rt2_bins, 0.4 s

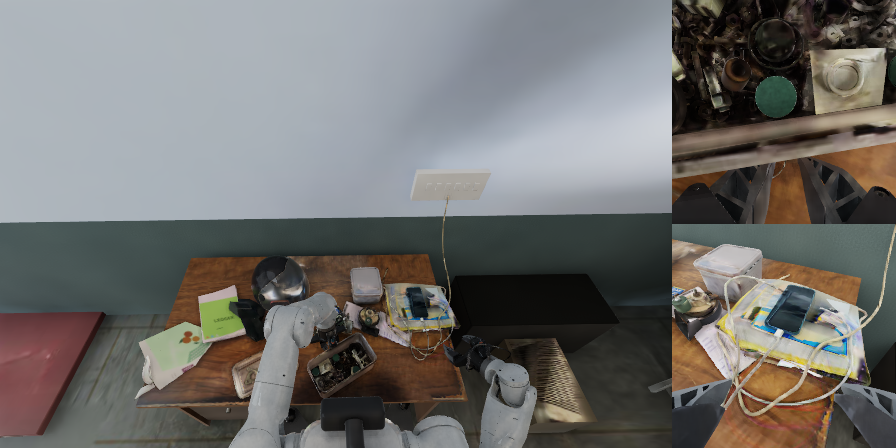R 354 -412 180, 74 30 -60, 38 -93 0, 79. L 407 51 24, -21 -8 -97, -35 94 0, 17. Camera -71 31 1301, 68 -1 -74, -2 -100 0

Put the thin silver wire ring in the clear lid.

0 128 128 128 128 128 128 0 128 128 120 128 128 128 199
